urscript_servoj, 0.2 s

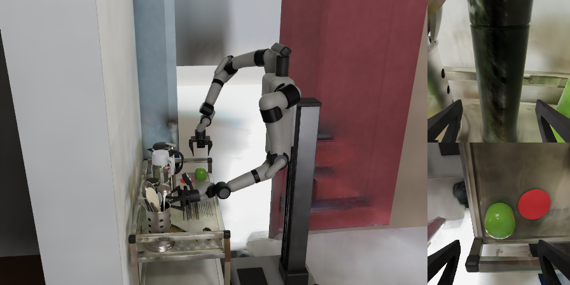R joints -74 42 -103 -98 28 39 -30, 352 -184 168, -1 -1 -100, 100 -6 -1, 76. L joints 19 5 6 -91 1 -14 -3, 531 250 132, 99 9 -8, 9 -100 0, 73. Camera 511 1793 957, -11 -93 -34, -99 11 0
servoj([-1.2894, 0.7322, -1.7894, -1.7062, 0.4900, 0.6808, -0.5297]) # right
rq_move(39) # right
servoj([0.3372, 0.0836, 0.1072, -1.5900, 0.0257, -0.2426, -0.0462]) # left
rq_move(49) # left

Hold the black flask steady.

servoj([-1.3381, 0.6925, -1.7542, -1.7523, 0.5352, 0.7441, -0.5560]) # right
rq_move(36) # right
servoj([0.2437, 0.0581, 0.1213, -1.4792, 0.0152, -0.2787, -0.0596]) # left
rq_move(47) # left
